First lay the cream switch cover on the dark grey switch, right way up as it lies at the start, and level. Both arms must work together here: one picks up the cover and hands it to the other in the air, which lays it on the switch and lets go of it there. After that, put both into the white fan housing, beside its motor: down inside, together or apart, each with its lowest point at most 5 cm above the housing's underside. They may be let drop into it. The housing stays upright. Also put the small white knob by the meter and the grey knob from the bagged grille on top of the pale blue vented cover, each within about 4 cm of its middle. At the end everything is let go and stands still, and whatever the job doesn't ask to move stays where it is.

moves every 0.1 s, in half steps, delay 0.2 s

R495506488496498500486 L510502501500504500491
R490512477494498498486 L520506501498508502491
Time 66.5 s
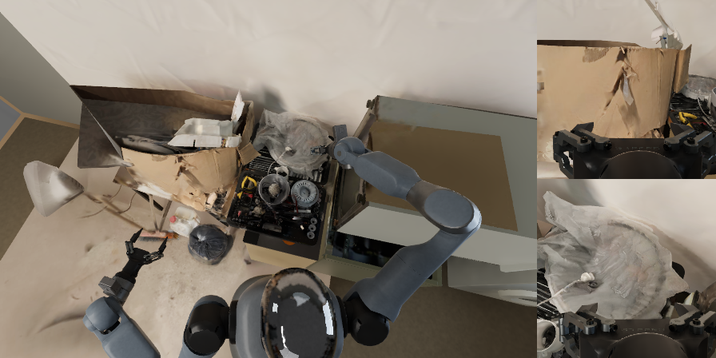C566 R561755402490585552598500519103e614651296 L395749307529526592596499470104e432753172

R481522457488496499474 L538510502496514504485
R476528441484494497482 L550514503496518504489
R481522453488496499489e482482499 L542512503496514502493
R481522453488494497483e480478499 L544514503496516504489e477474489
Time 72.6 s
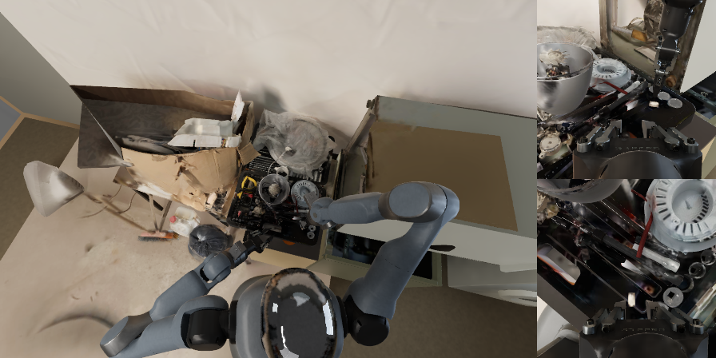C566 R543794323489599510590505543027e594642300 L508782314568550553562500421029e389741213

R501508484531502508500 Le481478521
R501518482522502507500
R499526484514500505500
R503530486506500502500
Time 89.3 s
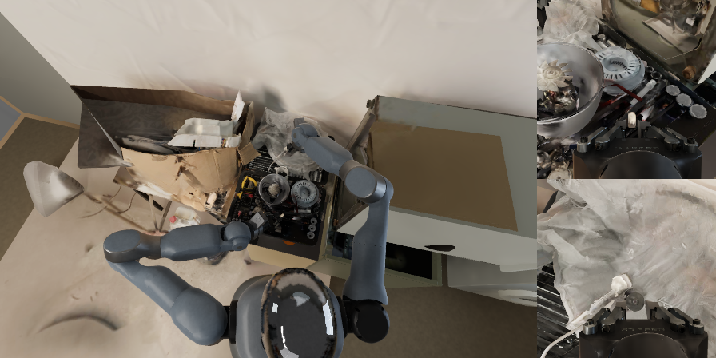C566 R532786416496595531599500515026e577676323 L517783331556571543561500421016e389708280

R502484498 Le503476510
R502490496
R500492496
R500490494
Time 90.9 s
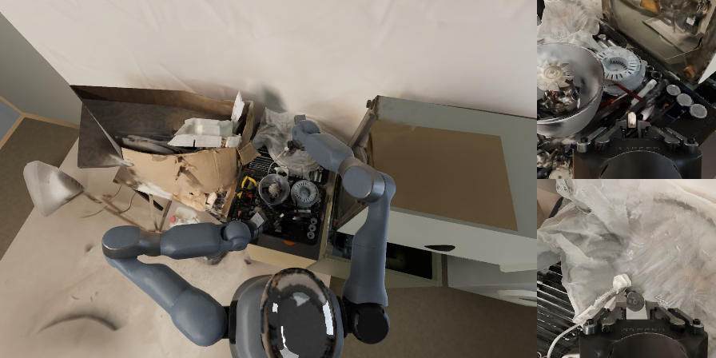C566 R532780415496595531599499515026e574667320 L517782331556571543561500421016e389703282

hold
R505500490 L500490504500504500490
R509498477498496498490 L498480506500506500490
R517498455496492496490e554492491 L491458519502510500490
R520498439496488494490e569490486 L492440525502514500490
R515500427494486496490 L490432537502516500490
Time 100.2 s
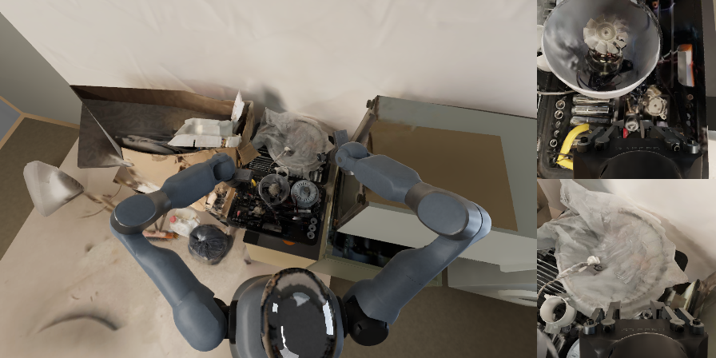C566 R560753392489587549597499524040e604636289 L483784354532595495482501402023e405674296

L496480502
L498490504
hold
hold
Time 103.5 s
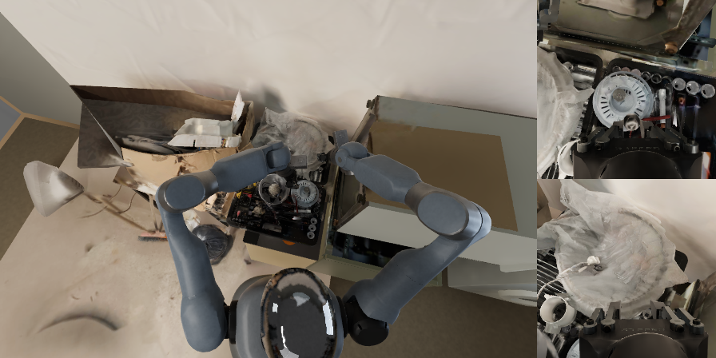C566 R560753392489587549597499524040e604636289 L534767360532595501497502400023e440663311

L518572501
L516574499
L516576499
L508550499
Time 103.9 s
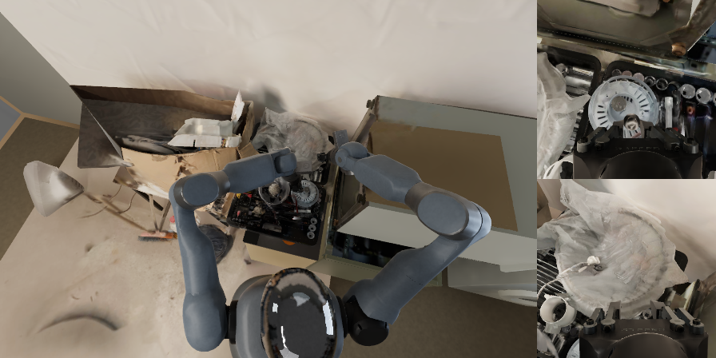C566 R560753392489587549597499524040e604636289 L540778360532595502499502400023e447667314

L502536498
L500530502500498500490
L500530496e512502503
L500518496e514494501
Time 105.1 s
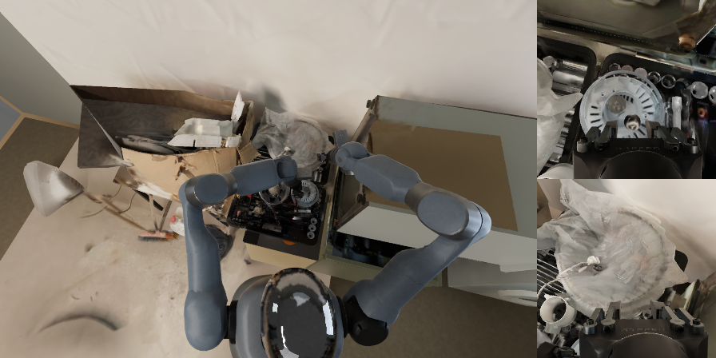C566 R560753392489587549597499524040e604636289 L542790360533595501499502400039e451673316

hold
L498468500
L496436500
L496414504
L496416500
L498450500
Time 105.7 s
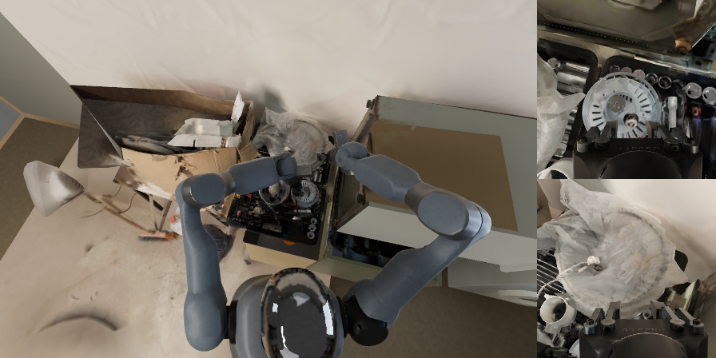C566 R560753392489587549597499524040e604636289 L541783360532595501499501400039e450669315

L502480502
hold
hold
hold
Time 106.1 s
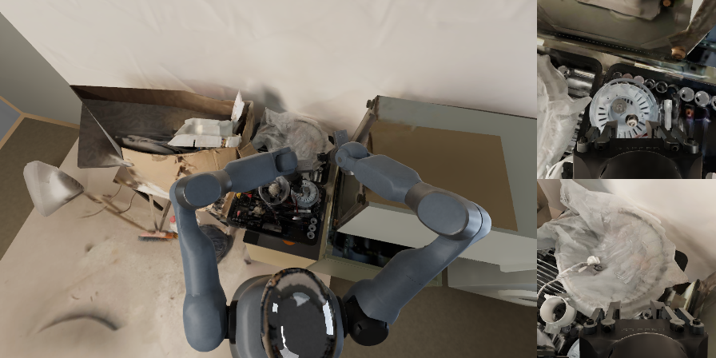C566 R560753392489587549597499524040e604636289 L540774360533595502499502400039e448664313

hold
hold
hold
hold
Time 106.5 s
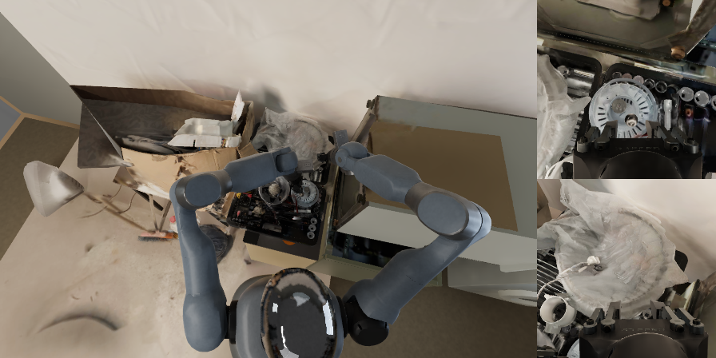C566 R560753392489587549597499524040e604636289 L540775360532595501499502400039e448664313

hold
hold
hold
hold
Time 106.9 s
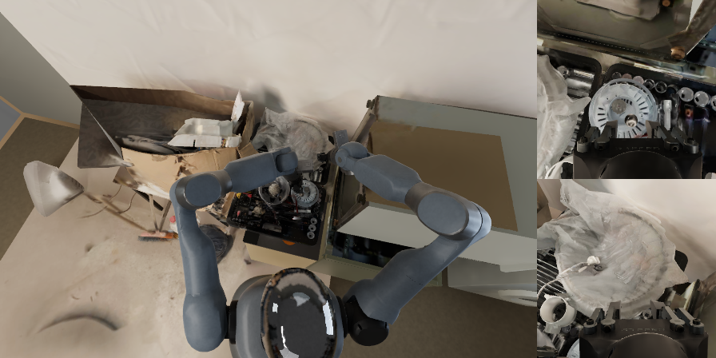C566 R560753392489587549597499524040e604636289 L540774360533595501499502400039e448664313

hold
hold
hold
hold
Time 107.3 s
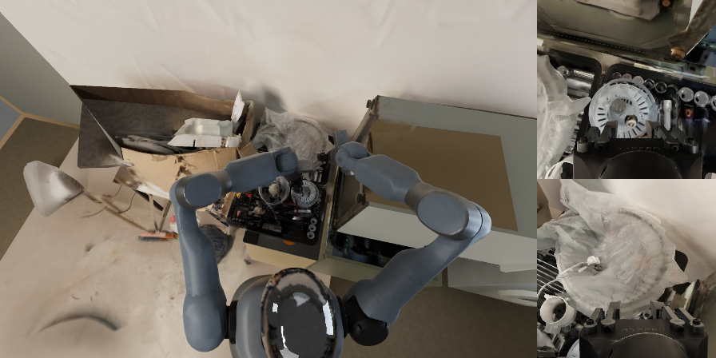C566 R560753392489587549597499524040e604636289 L540774360533595501499502400039e448664313

done
